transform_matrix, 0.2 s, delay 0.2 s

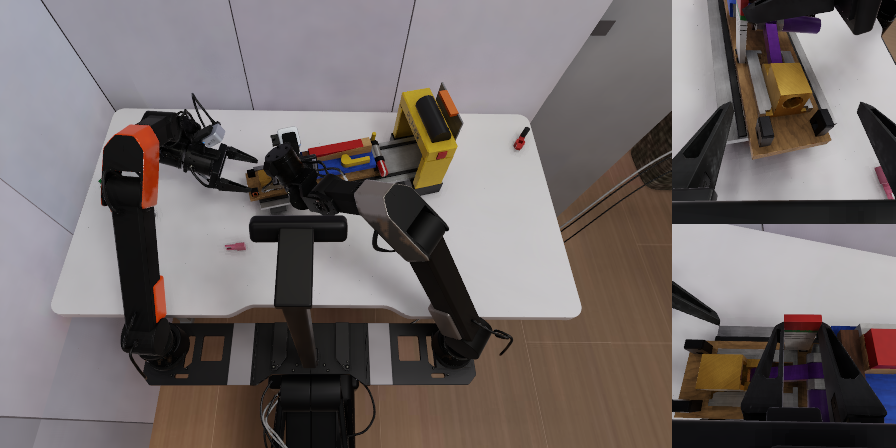R 402 52 121, 86 21 -47, 25 -97 1, 25. L 364 146 98, -11 -94 -32, -97 2 25, 96. Camera -178 -37 896, 46 -2 -89, -1 -100 2
right matrix: 0.450 0.247 0.858 0.402 0.122 -0.969 0.215 0.052 0.885 0.008 -0.466 0.121; gripper: 0.025
left matrix: 0.232 -0.967 -0.108 0.364 -0.335 0.025 -0.942 0.146 0.913 0.254 -0.319 0.098; gripper: 0.096

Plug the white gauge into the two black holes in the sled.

right matrix: 0.439 0.246 0.864 0.403 0.114 -0.969 0.218 0.051 0.891 0.003 -0.454 0.122; gripper: 0.000
left matrix: 0.232 -0.967 -0.107 0.364 -0.336 0.024 -0.942 0.146 0.913 0.254 -0.319 0.098; gripper: 0.097
